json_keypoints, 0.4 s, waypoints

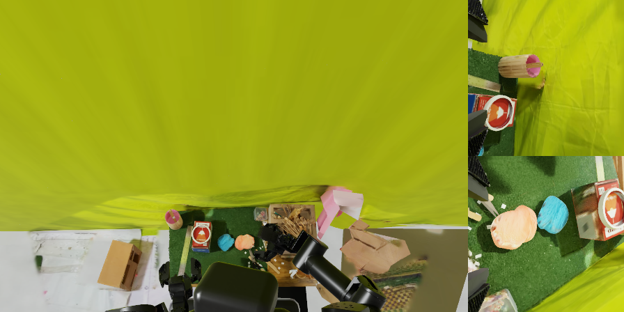R 349 -99 72, 20 53 -82, 94 -33 2, 82. L 263 212 192, 87 12 -47, 14 -99 0, 82. Camera 59 21 1600, 41 -1 -91, -1 -100 1
{"right": {"points": [324.1, -162.7, 170.6, 300.6, -82.0, 71.0, 396.6, -116.0, 72.8]}, "left": {"points": [158.4, 197.1, 248.7, 270.2, 161.4, 191.8, 255.7, 262.8, 191.8]}}

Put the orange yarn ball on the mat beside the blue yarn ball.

{"right": {"points": [263.4, -214.4, 236.2, 275.3, -123.9, 143.0, 355.9, -186.8, 148.4]}, "left": {"points": [158.1, 197.4, 248.8, 270.0, 161.6, 192.1, 255.5, 262.9, 191.9]}}
